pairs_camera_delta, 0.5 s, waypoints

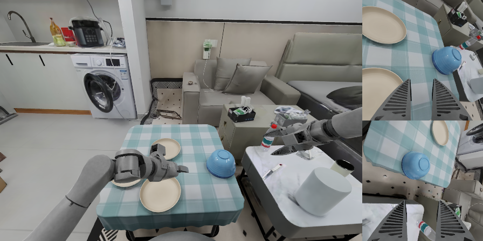R 412 110 675, -23 34 91, -26 -92 28, 78. L 0 244 692, 46 35 82, 87 -35 -34, 54. Base. Camera 713, 2 -84 -55

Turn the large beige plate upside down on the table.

R: position x=+0 y=+0 z=+0 rotation rx=-0.1 ry=+0.1 rz=+0.0 grip=+2 | L: position x=-120 y=+63 z=-44 rotation rx=-14.1 ry=-10.9 rz=-20.8 grip=-16 | base forward=+0 left=+0 turn_left=+0.0
